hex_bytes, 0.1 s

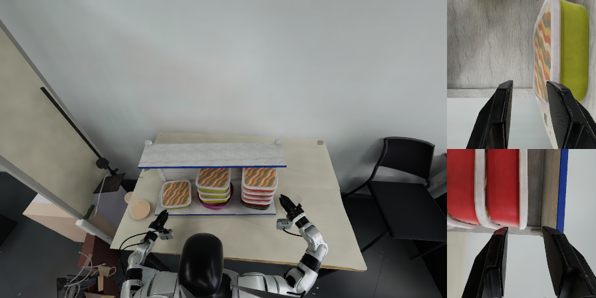R 232 759 384, -50 -2 87, -5 -100 -5, 29. L -290 917 392, 36 7 93, -2 100 -6, 28. Camera 1016, -1 76 65, 100 1 0

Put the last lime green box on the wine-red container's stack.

800800800800800800A587E78257F88067E7809A67
